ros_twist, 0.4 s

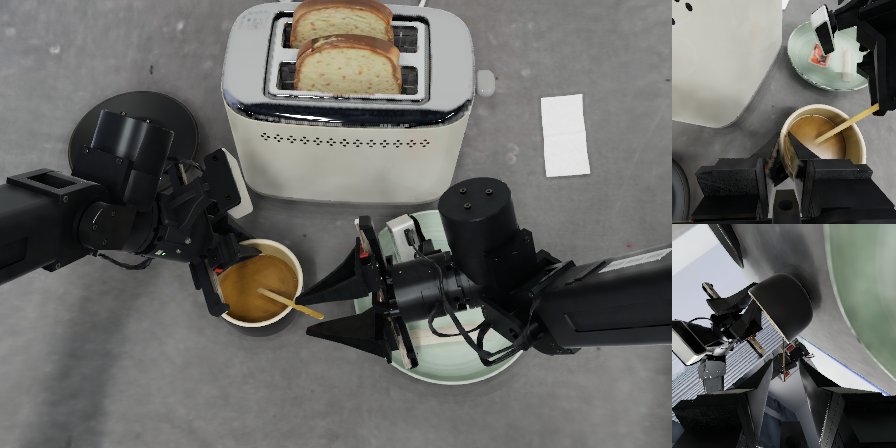R 211 37 88, -14 95 -27, -54 -31 -78, 33. L 297 109 54, 21 -58 -79, -93 -36 1, 10. Camera -4 1 703, 45 2 -89, 2 -100 -1

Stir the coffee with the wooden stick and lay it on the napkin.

right_twist: {linear: {x: 0.001, y: 0.000, z: 0.000}, angular: {x: 0.00, y: 0.00, z: 0.00}}
right_gripper: {position: 0.029}
left_twist: {linear: {x: 0.000, y: 0.000, z: 0.000}, angular: {x: 0.00, y: 0.00, z: 0.00}}
left_gripper: {position: 0.000}
